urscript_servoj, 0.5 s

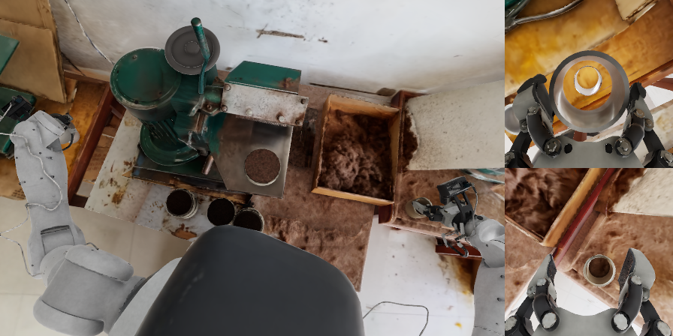R joints -52 -19 58 -72 -21 -49 41, 484 -446 135, 48 48 -74, 68 -73 -4, 90. L joints 92 -50 -128 -80 55 32 -64, 277 763 96, 22 54 -82, 93 -37 0, 99. Camera 184 12 988, 22 9 -97, 36 -93 0
servoj([-0.9112, -0.3400, 1.0133, -1.2635, -0.3712, -0.8492, 0.7218]) # right
rq_move(65) # right
servoj([1.6038, -0.8770, -2.2280, -1.3940, 0.9562, 0.5538, -1.1128]) # left
rq_move(45) # left

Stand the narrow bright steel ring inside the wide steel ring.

servoj([-1.0385, -0.3249, 1.0924, -1.2281, -0.4875, -0.8493, 0.6560]) # right
rq_move(63) # right
rq_move(89) # left
